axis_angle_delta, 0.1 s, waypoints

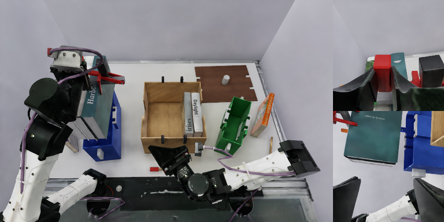R 74 46 278, 84 54 0, 8 -13 -99, 78. L 273 268 497, 100 0 9, 2 -98 -19, 20. Camera -162 15 944, 51 -1 -86, -1 -100 0

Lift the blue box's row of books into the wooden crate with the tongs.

right position: 1.2 -3.5 0.7; rotation: -0.96 -0.27 -0.12 5.4; gripper: 7.7
left position: 0.0 0.0 -0.1; rotation: 0.43 0.88 -0.20 0.4; gripper: 0.0
